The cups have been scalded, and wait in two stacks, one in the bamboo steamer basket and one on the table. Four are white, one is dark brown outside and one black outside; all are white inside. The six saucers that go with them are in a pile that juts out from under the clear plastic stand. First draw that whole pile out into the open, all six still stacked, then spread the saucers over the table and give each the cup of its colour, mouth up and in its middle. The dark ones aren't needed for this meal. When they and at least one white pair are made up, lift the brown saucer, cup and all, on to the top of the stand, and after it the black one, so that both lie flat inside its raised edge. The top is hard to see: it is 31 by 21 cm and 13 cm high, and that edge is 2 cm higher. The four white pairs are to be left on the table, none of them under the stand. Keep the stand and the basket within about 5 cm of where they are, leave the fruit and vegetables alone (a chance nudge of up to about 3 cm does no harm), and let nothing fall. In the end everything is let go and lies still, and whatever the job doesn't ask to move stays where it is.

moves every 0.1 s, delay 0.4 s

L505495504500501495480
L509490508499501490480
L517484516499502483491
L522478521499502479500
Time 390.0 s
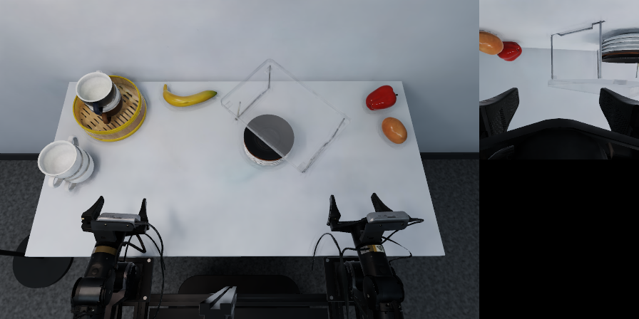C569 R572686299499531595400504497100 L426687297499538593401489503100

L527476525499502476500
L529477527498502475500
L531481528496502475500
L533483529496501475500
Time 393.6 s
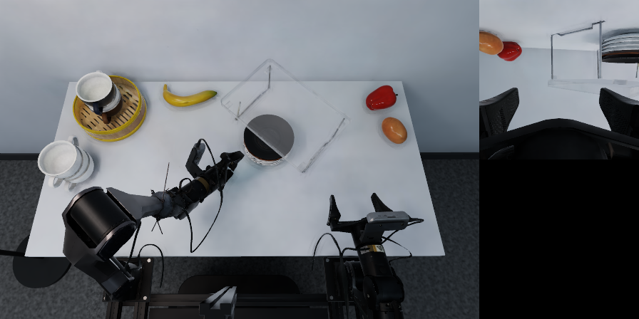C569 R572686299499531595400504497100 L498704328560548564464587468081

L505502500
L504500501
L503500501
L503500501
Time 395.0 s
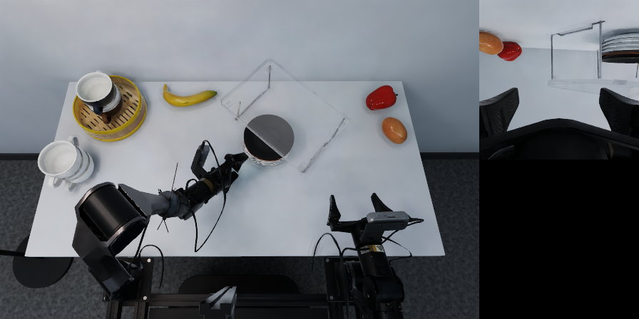C569 R572686299499531595400504497100 L502707329561548563467588466081

L517505518
L514504515
L511504513
L509504510
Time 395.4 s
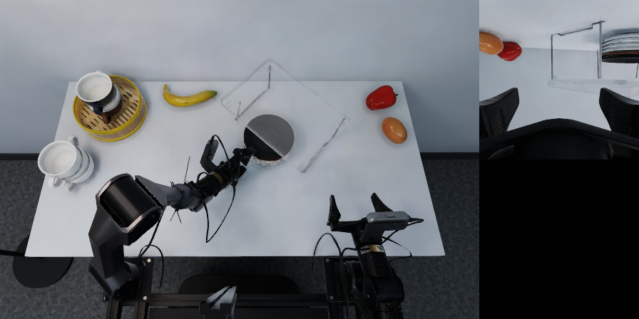C569 R572686299499531595400504497100 L509710336562545564468589468081

L505504506
L503504505
L503503505
L504503505
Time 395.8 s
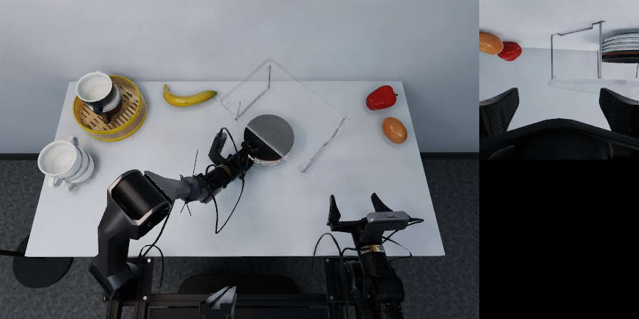C569 R572686299499531595400504497100 L514710341562545564469589468081

L505503506
L505503506
L503503504
L501503502
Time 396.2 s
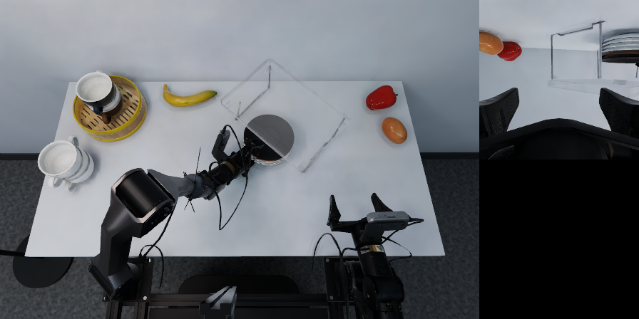C569 R572686299499531595400504497100 L516711343562545564468589467081

L499503500
L498503500
L498503499
L498503499
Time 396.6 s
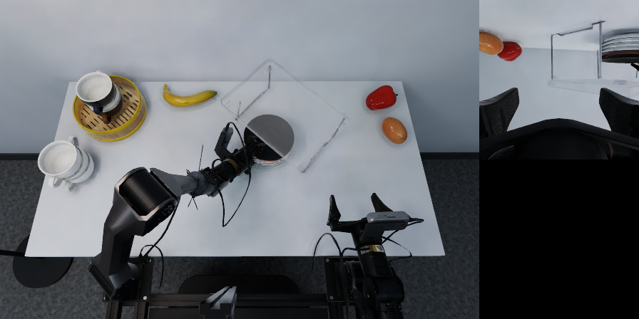C569 R572686299499531595400504497100 L518711344562545564468589467081

L498503499
L498503499
L498503499
L498503499
L498503499
L499502499
L499502499
L499502499
L499502499
L499502499
L499502499500500500494
